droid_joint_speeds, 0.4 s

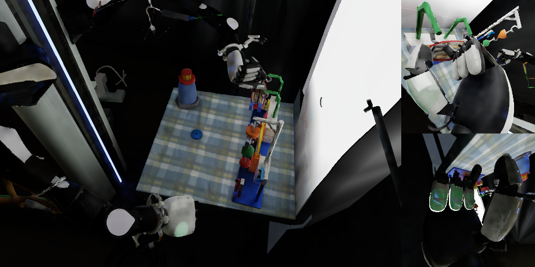R joints -54 -33 70 -58 37 40, 350 -300 114, -34 82 -45, -91 -18 36, 29, tips 49 105 69, 59 58 79, 27 85 -4, 45 78 -12, 57 81 -32. L joints 28 -58 86 76 -56 72, 567 184 171, 63 -5 -77, -7 -100 0, 24, tips 37 -99 73, 40 -51 78, 18 -76 6, 34 -76 -8, 48 -75 -21. Camera 505 -573 815, -13 59 -79, 98 21 0

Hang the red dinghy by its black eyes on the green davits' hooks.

[0.00, 0.00, 0.00, 0.00, 0.00, 0.00, 0.63, 0.000, 0.000, 0.000, 0.000, 0.000, 0.000, 0.000, 0.000, 0.000, 0.000, 0.000, 0.000, 0.000, 0.000, 0.000, -0.01, -0.03, 0.05, 0.01, -0.02, -0.01, 0.90, 0.000, 0.000, 0.000, 0.000, 0.000, 0.000, 0.000, 0.000, 0.000, 0.000, 0.000, 0.000, 0.000, 0.000, 0.000]
